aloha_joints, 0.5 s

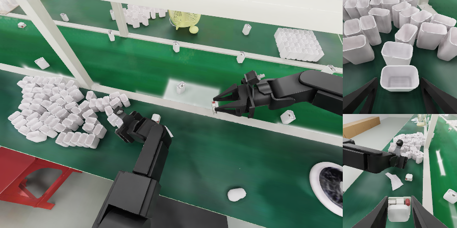R joints -49 50 76 -88 -42 48 -9, 481 -116 199, 0 94 -35, 100 1 1, 34. L joints 5 11 -13 76 9 74 -16, 492 227 23, 42 70 -57, 86 -52 -1, 66. Torso joints 40. Base. Camera 218 24 593, 50 1 -87, 1 -100 0
[0.090, 0.194, -0.234, 1.333, 0.155, 1.286, -0.274, 0.66, -0.855, 0.876, 1.318, -1.530, -0.725, 0.838, -0.157, 0.34, 0.040, 0.000, 0.000, 0.000]

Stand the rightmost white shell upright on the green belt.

[0.099, 0.182, -0.237, 1.332, 0.158, 1.288, -0.285, 0.67, -0.855, 0.876, 1.318, -1.530, -0.725, 0.838, -0.157, 0.23, 0.040, 0.000, 0.000, 0.000]
